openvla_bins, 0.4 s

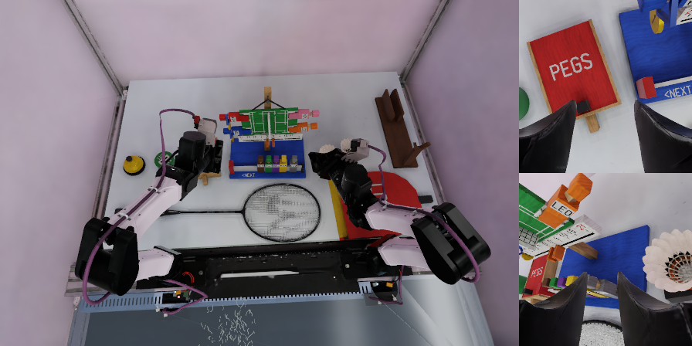R 178 -56 979, -31 -77 56, 76 16 63, 29. L -158 -52 994, 16 -42 89, 98 20 -8, 56. Camera 978, -2 -47 -88

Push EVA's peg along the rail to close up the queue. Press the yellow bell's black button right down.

125 137 132 131 150 112 81 89 125 132 104 123 138 165
